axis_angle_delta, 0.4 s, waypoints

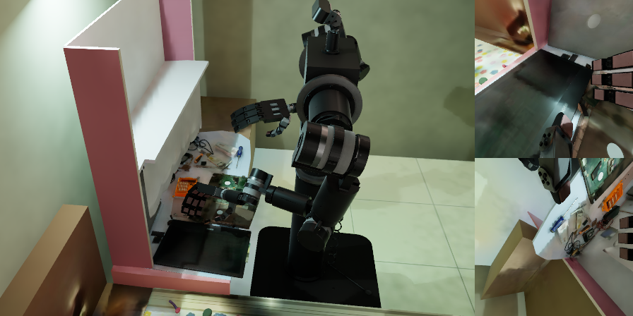R 274 -423 177, 31 67 -67, 94 -34 9, 117, tips -36 85 166, 68 209 226, 63 236 201, 63 256 169. L 437 140 62, -13 -38 -92, -99 -1 14, 88, tips -28 -96 159, 6 -186 190, -3 -212 168, -3 -230 138. Camera 117 1550 1361, 12 -82 -56, -99 -14 0

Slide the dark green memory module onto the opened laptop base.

right position: 0.0 0.0 0.0; rotation: -0.50 -0.69 0.52 0.1; gripper: 11.7; thumb: 0.0 0.0 0.0; index: 0.0 0.0 0.0; middle: 0.0 0.0 0.0; ring: 0.0 0.0 0.0
left position: 0.2 0.5 0.0; rotation: 0.05 -0.05 -1.00 2.1; gripper: 8.8; thumb: 0.0 0.0 -0.1; index: 0.1 0.1 -0.1; middle: 0.0 0.0 0.0; ring: 0.0 0.0 0.0
